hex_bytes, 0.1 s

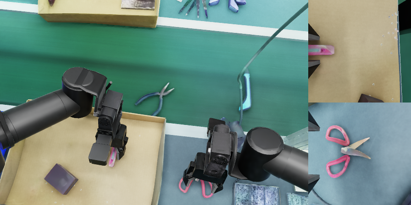R 136 800 33, -10 90 -41, 97 0 -25, 69. L -130 839 132, -7 91 -42, -99 0 16, 33. Camera 860, 0 94 34, 100 0 0

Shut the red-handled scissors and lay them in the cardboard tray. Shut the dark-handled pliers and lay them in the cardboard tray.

80080080080080080059780E7FF7DA800800800AF6
